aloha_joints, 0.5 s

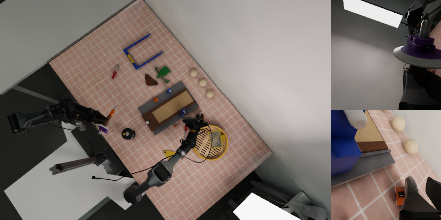R joints 3 135 -92 -70 -21 15, 612 -194 59, 79 37 -49, 61 -52 60, 25. L joints -15 41 -21 68 -50 7, 167 89 322, 48 -87 10, -23 -24 -94, 20. Camera 341 -178 1400, 9 11 -99, 78 -63 0
[-0.269, 0.720, -0.372, 1.195, -0.867, 0.128, 0.20, 0.055, 2.353, -1.606, -1.217, -0.370, 0.256, 0.25]

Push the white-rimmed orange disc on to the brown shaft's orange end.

[-0.269, 0.720, -0.372, 1.195, -0.867, 0.128, 0.00, 0.068, 2.397, -1.672, -1.286, -0.332, 0.318, 0.24]
